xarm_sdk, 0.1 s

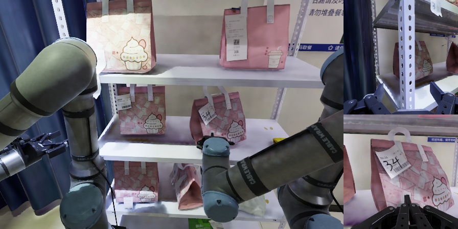R 393 -47 482, 100 -1 0, -1 -100 0, 0. L 250 534 517, 91 -42 0, -42 -91 0, 88. Camera -349 10 966, 87 14 -47, 16 -99 0
right.set_servo_cartesian([393.2, -47.4, 481.6, 36.6, -89.9, 143.1])
right.set_gripper_position(2)
left.set_servo_cartesian([249.7, 534.0, 516.7, 91.5, -89.9, 63.4])
left.set_gripper_position(850)

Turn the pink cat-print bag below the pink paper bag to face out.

right.set_servo_cartesian([406.3, -29.7, 481.6, -16.3, -89.9, 195.8])
right.set_gripper_position(0)
left.set_servo_cartesian([249.7, 534.0, 516.8, 124.1, -90.0, 30.7])
